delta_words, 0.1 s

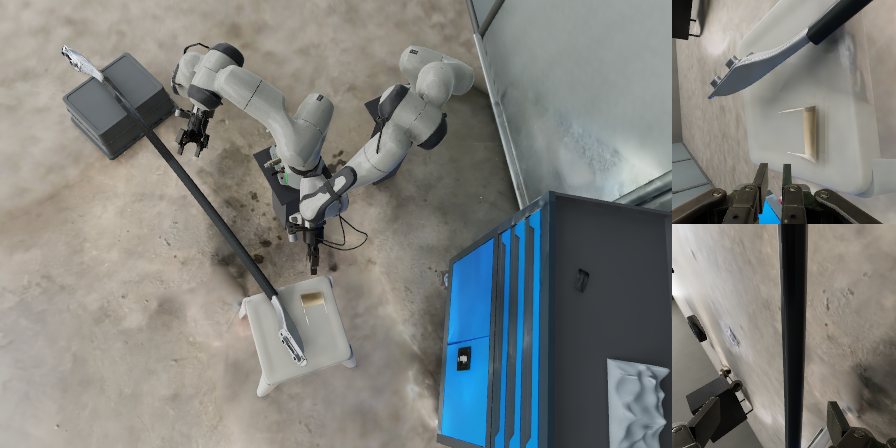R -412 1938 886, -30 51 -80, 59 76 27, 88. L 105 1771 380, 6 61 -79, -8 79 60, 16. Camera 2312, 10 95 30, 99 -10 0

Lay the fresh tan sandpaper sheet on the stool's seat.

R right 0 close 1 L left 2 down 2 near 2 tipaway 0 open 1
